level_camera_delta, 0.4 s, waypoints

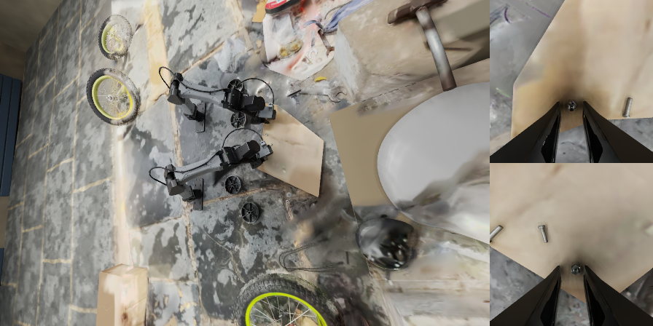R -290 821 137, 31 94 14, 41 0 -91, 35. L -265 819 334, 34 94 -7, -19 0 -98, 34. Camera 842, -43 89 12, 90 44 0

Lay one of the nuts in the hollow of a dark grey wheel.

R502509500500499501495 L500501500500499499496
